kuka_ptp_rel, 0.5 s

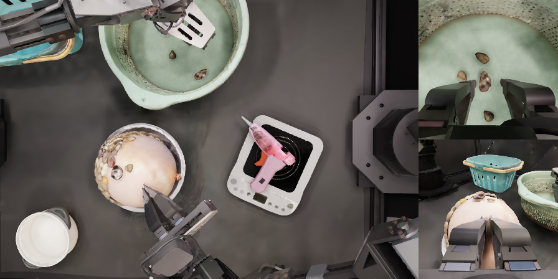R joints 35 29 12 -86 76 130, -86 21 140, 72 66 -21, 68 -74 0, 2. L joints 22 41 -22 8 61 -35, 231 -37 36, 13 -12 -98, -62 -79 1, 31. Camera 22 -132 689, -3 8 -100, 0 -100 -8

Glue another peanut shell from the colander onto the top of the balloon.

R: PTP_REL {A1 -0.04, A2 -0.30, A3 -0.19, A4 0.34, A5 -0.02, A6 -0.60}
R: GRIP(2.1)
L: PTP_REL {A1 0.07, A2 0.22, A3 0.47, A4 -0.13, A5 -0.72, A6 0.27}
L: GRIP(32.2)
